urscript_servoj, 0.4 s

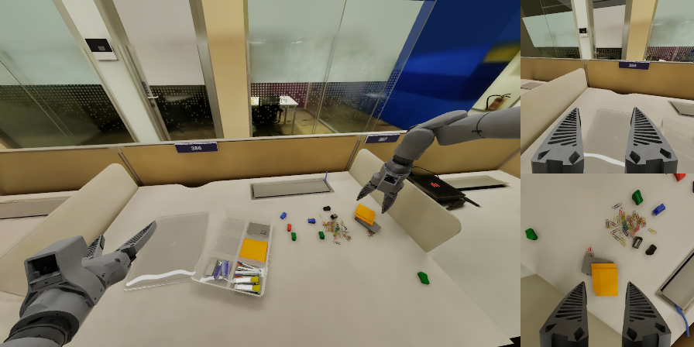R joints 65 -58 -151 -62 1 47 50, 500 -491 94, 0 0 -100, 72 70 0, 94. L joints 146 4 -26 -168 -34 5 18, 285 411 234, 86 32 -39, 35 -94 0, 119. Base. Camera 56 27 631, 78 0 -62, 0 -100 0
servoj([1.1360, -1.0042, -2.6311, -1.0854, 0.0176, 0.8223, 0.8682]) # right
rq_move(55) # right
servoj([2.5418, 0.0682, -0.4612, -2.9246, -0.5998, 0.0909, 0.3172]) # left
rq_move(2) # left
set_base([0.000, 0.000, 0.0000])

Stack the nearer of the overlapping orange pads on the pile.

servoj([1.0852, -0.9807, -2.6176, -1.0119, -0.0026, 0.8691, 0.8286]) # right
rq_move(52) # right
set_base([0.000, 0.000, -0.0002])
